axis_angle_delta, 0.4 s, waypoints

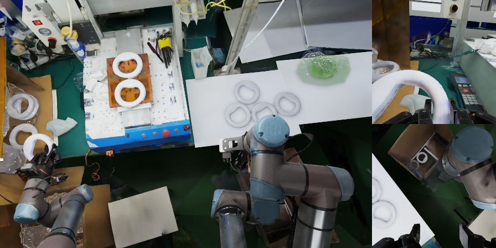R 222 -301 373, 0 0 -100, -50 86 0, 60. L 662 359 157, 82 -36 -45, -37 -93 7, 28. Camera 197 -60 1220, 24 -14 -96, -49 -87 0

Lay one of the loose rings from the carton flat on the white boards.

right position: 0.0 0.0 0.0; gripper: 6.0
left position: -14.9 -5.1 4.9; rotation: -0.10 -0.59 -0.80 15.9; gripper: 0.0
